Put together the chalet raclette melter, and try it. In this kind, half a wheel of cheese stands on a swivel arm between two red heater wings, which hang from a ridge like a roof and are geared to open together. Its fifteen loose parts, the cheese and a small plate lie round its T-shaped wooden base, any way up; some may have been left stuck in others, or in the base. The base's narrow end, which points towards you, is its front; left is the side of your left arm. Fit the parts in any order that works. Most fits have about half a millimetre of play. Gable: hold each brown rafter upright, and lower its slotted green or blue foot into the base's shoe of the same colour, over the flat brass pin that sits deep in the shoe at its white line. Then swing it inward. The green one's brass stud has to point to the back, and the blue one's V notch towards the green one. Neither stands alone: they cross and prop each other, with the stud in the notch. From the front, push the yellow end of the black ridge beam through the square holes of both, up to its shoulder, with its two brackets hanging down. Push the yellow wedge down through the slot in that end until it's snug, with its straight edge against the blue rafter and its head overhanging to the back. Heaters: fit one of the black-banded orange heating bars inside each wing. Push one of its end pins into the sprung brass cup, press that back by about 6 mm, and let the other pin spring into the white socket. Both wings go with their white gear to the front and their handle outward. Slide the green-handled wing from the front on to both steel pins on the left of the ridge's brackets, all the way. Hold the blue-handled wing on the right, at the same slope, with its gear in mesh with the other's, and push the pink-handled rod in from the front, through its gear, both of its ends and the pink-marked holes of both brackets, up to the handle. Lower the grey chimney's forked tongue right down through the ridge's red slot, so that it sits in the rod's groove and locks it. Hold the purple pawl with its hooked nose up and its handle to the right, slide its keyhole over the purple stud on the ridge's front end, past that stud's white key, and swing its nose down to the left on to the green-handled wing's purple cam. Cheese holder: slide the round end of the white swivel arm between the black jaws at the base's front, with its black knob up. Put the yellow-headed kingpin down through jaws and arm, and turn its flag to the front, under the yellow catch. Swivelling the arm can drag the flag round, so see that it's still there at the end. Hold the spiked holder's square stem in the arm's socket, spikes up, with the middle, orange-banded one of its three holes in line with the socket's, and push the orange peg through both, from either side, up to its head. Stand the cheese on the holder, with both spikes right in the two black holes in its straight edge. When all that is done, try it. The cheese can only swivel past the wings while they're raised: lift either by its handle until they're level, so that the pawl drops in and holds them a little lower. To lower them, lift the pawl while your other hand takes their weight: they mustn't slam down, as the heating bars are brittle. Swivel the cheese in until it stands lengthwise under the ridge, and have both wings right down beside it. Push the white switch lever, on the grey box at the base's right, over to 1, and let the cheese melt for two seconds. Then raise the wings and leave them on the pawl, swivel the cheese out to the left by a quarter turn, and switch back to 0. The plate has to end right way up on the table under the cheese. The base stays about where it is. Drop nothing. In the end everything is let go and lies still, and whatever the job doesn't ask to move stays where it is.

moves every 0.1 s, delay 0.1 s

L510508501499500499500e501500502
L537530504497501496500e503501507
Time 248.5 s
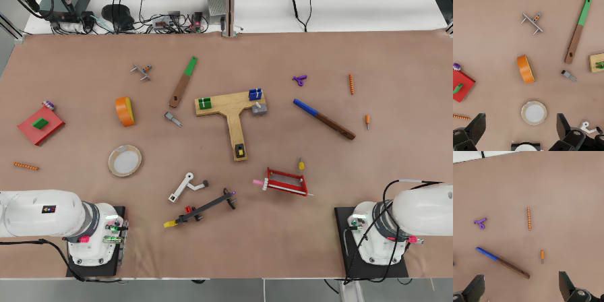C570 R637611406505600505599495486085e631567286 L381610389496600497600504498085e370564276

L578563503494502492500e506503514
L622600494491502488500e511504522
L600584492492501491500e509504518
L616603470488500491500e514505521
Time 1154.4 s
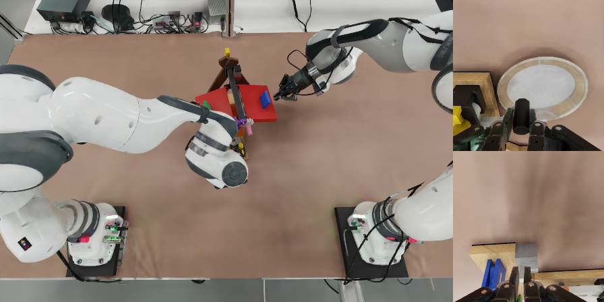C570 R546715393436576489517500401007e616585317 L489721331489587548403502475021e411582292

L510500482499472502490
L511500483499472502490
L512500484499472502490
L513500484499473502490
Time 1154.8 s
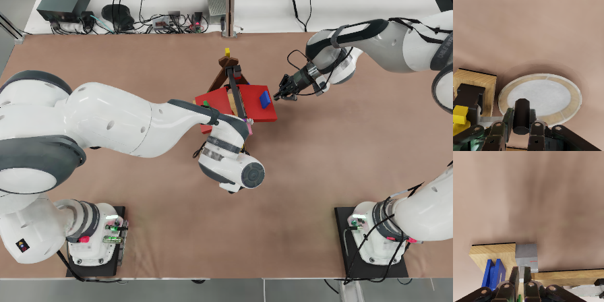C570 R546715393436576489517500401007e616585317 L491721326478587544413502452021e415585292

L514500485499473502490
L515500486499472502490
L516500487498472502490
L516500488498473502490
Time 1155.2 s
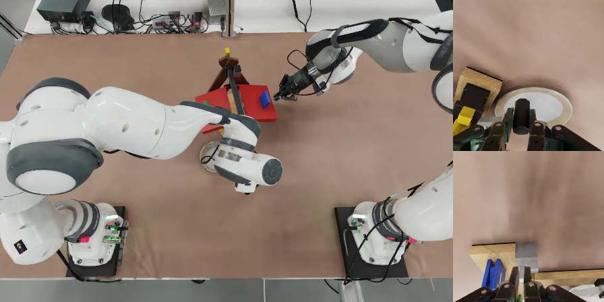C570 R546715393436576489517500401007e616585317 L494721322467587537428502430020e421590293

L517501489498473501490
L518501490498473501490
L518501492498473502490
L519501493498473502490
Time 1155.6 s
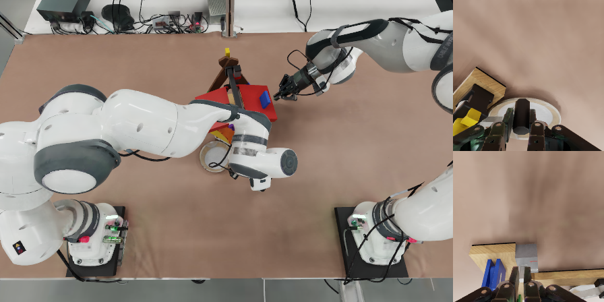C570 R546715393436576489517500401007e616585317 L498721320459587526449502414020e426596294

L519501494498473502490
L519501495498473502490
L519501497498474502490
L520501498498474502490
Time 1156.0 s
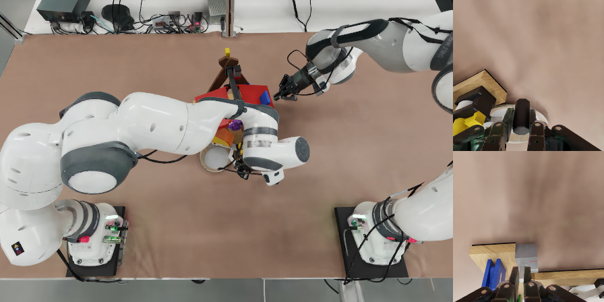C570 R546715393436576489517500401007e616585317 L503721318454588514474502403020e431603295

L514501499498482502490
L513501500498483501490
L512501500498485501490
L513501501497485501490
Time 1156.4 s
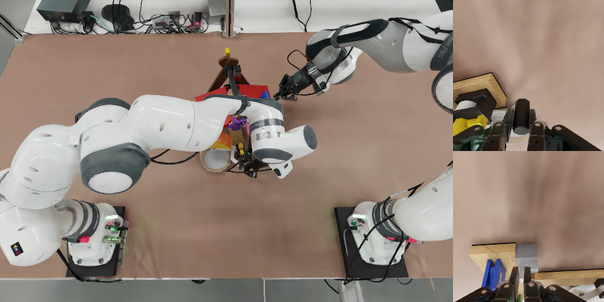C570 R546715393436576489517500401007e616585317 L507721317452588505495502400020e434610296

L512501501498485501490
L512501502498485501490
L512501502498485501490
L510501502498488501490
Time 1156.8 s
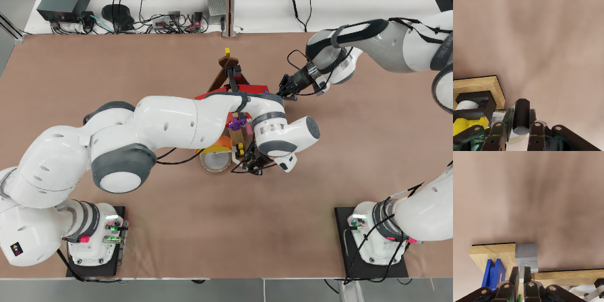C570 R546715393436576489517500401007e616585317 L510721318452588497510502401020e436614297

L507501501498492501490
L505501501498496501490
L503501500
L502501500
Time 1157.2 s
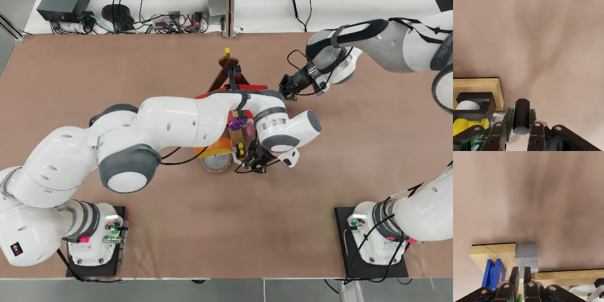C570 R546715393436576489517500401007e616585317 L512721318452588492519502402020e437617298

hold
hold
hold
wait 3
L501501500498501501522
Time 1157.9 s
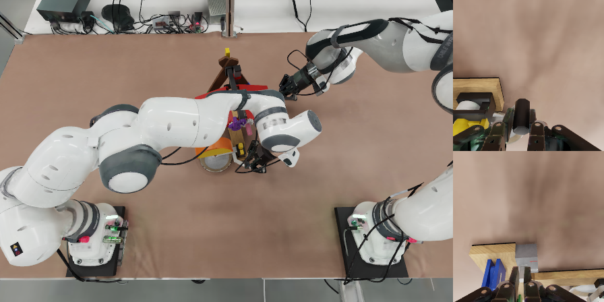C570 R546715393436576489517500401007e616585317 L512721318452587492520502402020e437618298

L501501500498501501522
L501501500498501501522
L502500498497501500514
L503497493496501500500
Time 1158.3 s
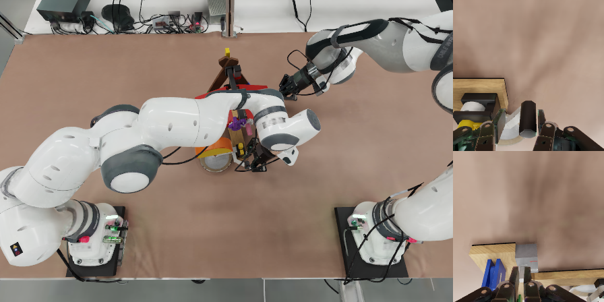C570 R546715393436576489517500401007e616585317 L511722320452587493520503402042e437619298

L504495490496502500500
L503495490496502500500
L502495490497501500500
L501495490497501500500
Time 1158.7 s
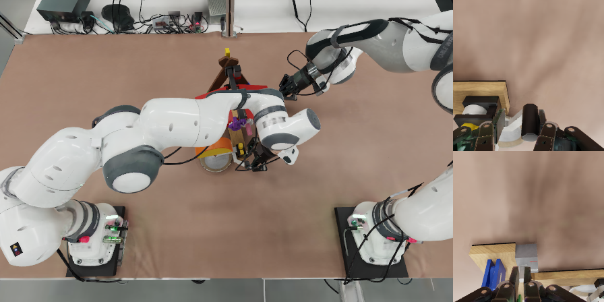C570 R546715393436576489517500401007e616585317 L512723321452587493520503402042e437619298

L501495489497501501500
L501495489497501500500
L501495489497501500500
L506485490
L511475491499501500500
L518461492
L522452492
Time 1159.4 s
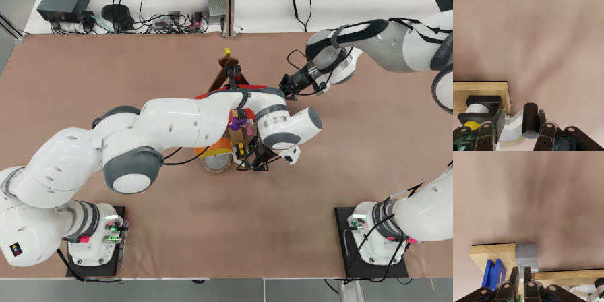C570 R546715393436576489517500401007e616585317 L513720321453588494520504402042e438620297

L518462491
L513478490497501501500
L506493490496501501500
L501500490496501501500
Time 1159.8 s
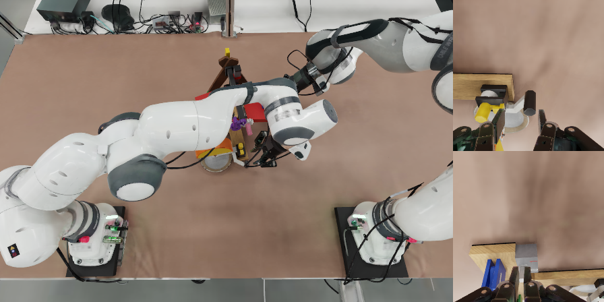C570 R546715393436576489517500401007e616585317 L518709321453588495520506402042e440622294

L499500491496501501500
L499496491496501501500
L500494491496501500500
L500493490496501500500
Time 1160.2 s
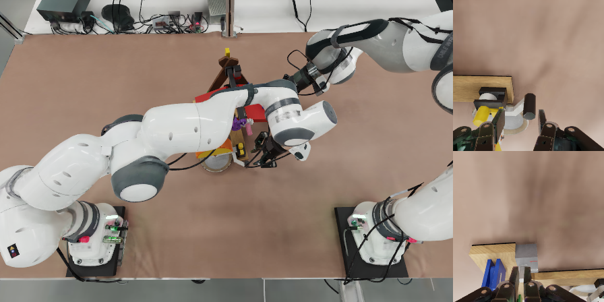C570 R546715393436576489517500401007e616585317 L519711321453588495521506402042e441624294

L500493490496501500500
L500494490496501501500
L500494490496501501500
L500494490496502501500
L499494489496502501500
L499494489496502501500
L499493489496502501500
